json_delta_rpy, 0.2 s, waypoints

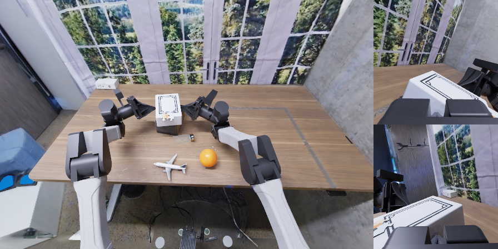R 624 73 122, 45 87 21, 89 -43 -12, 0. L 606 215 132, 55 -83 11, -80 -49 34, 0. Camera 17 32 637, 69 2 -72, 2 -100 -1

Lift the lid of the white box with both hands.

{"right": {"position": {"x": -16.9, "y": 28.7, "z": -9.5}, "rotation": {"roll": -2.6, "pitch": 0.7, "yaw": 3.8}}, "left": {"position": {"x": 1.1, "y": -6.0, "z": -9.3}, "rotation": {"roll": 1.4, "pitch": 0.4, "yaw": -0.1}, "grip": 0.01}}
